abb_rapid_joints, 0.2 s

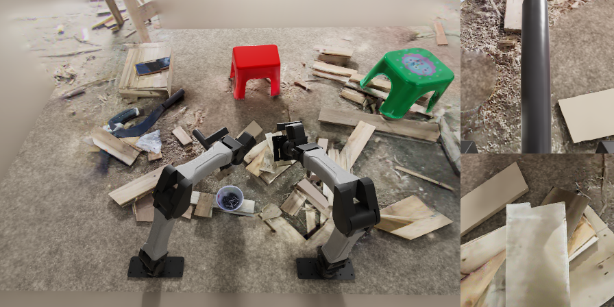R joints 16 100 72 -20 1 6, 422 -182 96, 65 16 -75, 19 -98 -5, 61. L joints -41 123 106 -62 -42 -76, 392 71 90, 55 41 -73, 62 -79 2, 29. Camera -154 13 986, 55 2 -83, 1 -100 -2
T_ROB_R: MoveAbsJ [16.1,100.2,72.1,-20.3,1.5,5.9], vmax, fine, tool0;
T_ROB_R: g_MoveTo 61.5;
T_ROB_L: MoveAbsJ [-41.5,123.3,106.4,-62.0,-42.2,-75.8], vmax, fine, tool0;
T_ROB_L: g_MoveTo 28.6;

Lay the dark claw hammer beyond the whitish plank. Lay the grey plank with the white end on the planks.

T_ROB_R: MoveAbsJ [18.7,105.4,76.2,-21.7,8.6,12.5], vmax, fine, tool0;
T_ROB_R: g_MoveTo 49.3;
T_ROB_L: MoveAbsJ [-42.5,124.4,101.8,-60.4,-42.9,-78.3], vmax, fine, tool0;
T_ROB_L: g_MoveTo 10.0;
